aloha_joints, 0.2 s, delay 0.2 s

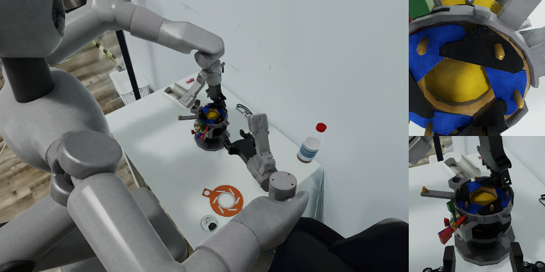R joints 59 87 -78 -95 71 -10 59, 401 -245 268, 31 90 -31, 95 -32 0, 49. L joints -104 -4 124 -55 -9 -30 -61, 523 -21 169, 18 2 -98, -8 100 1, 5. Camera 21 -565 878, 39 49 -78, 78 -63 0
[-1.810, -0.071, 2.171, -0.967, -0.149, -0.519, -1.061, 0.07, 1.023, 1.513, -1.356, -1.662, 1.244, -0.174, 1.028, 0.69]

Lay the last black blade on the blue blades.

[-1.784, -0.058, 2.127, -0.964, -0.110, -0.518, -1.084, 0.00, 1.023, 1.513, -1.356, -1.662, 1.244, -0.174, 1.028, 0.71]
